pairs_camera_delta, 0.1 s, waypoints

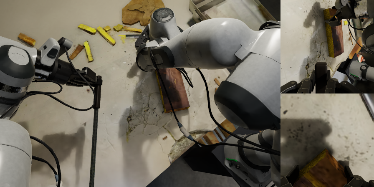R 86 -159 1018, 3 28 96, 52 -82 22, 90. L -156 -37 751, 71 22 67, 71 -22 -67, 25. Camera 943, 0 -31 -95

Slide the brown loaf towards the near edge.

R: position x=+43 y=+26 z=-14 rotation rx=-1.6 ry=+2.5 rz=+14.6 | L: position x=+1 y=+0 z=+0 rotation rx=+0.3 ry=-0.1 rz=-0.1 grip=-25
